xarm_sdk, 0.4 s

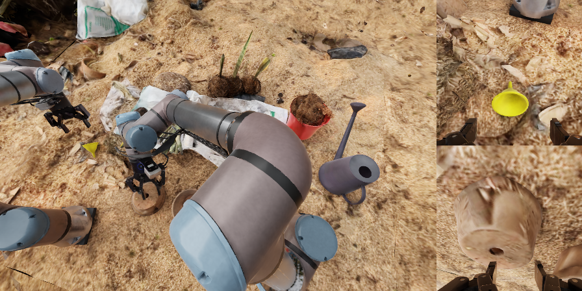R 121 110 85, -71 -11 -70, 30 -94 -15, 51. L 395 485 96, -48 -15 -87, -31 95 0, 88. Camera 46 -163 788, 38 2 -93, 2 -100 -1
right.set_servo_cartesian([121.1, 109.7, 84.8, -167.6, 44.4, 26.4])
right.set_gripper_position(499)
left.set_servo_cartesian([394.9, 484.5, 96.3, 179.8, -30.0, -161.7])
left.set_gripper_position(850)

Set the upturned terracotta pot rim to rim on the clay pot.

right.set_servo_cartesian([119.2, 109.1, 77.7, -167.5, 44.5, 26.4])
left.set_servo_cartesian([394.7, 484.7, 96.1, 179.8, -30.0, -161.7])
left.set_gripper_position(849)
